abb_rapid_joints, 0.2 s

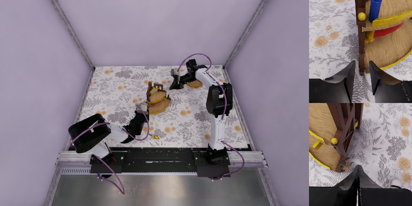R joints 11 129 108 -54 -62 -76, 443 -85 115, -4 89 -45, 100 8 6, 0. L joints -54 92 19 56 -39 -11, 287 85 73, 95 -23 -23, -23 -97 0, 25. Camera -121 10 858, 51 2 -86, 1 -100 -2
T_ROB_R: MoveAbsJ [10.6,129.2,108.2,-53.7,-62.3,-76.2], vmax, fine, tool0;
T_ROB_R: g_MoveTo 0.0;
T_ROB_L: MoveAbsJ [-54.1,92.0,18.6,56.3,-39.2,-10.9], vmax, fine, tool0;
T_ROB_L: g_MoveTo 24.8;

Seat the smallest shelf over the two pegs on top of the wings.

T_ROB_R: MoveAbsJ [12.4,128.1,104.4,-49.9,-64.3,-72.0], vmax, fine, tool0;
T_ROB_L: g_MoveTo 24.2;
